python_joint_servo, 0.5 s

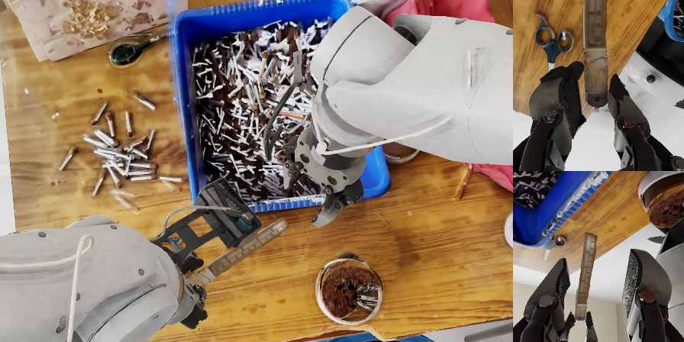R joints 40 -85 -60 -82 141 51 16, 408 -54 157, -19 22 -96, -76 -65 0, 50. L joints -51 -64 55 -125 -29 8 -29, 320 103 170, 12 -20 -97, -86 -52 0, 20. Camera 190 45 962, 31 -5 -95, -15 -99 0
right.servo_j([0.691, -1.490, -1.055, -1.423, 2.468, 0.884, 0.286])
right.gripper.move(0.050)
left.servo_j([-0.887, -1.115, 0.960, -2.177, -0.498, 0.141, -0.513])
left.gripper.move(0.020)

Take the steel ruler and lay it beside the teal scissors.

right.servo_j([0.757, -1.511, -1.141, -1.408, 2.169, 0.848, 0.525])
left.servo_j([-0.902, -0.862, 1.224, -2.270, -0.077, 0.008, -0.337])
left.gripper.move(0.000)
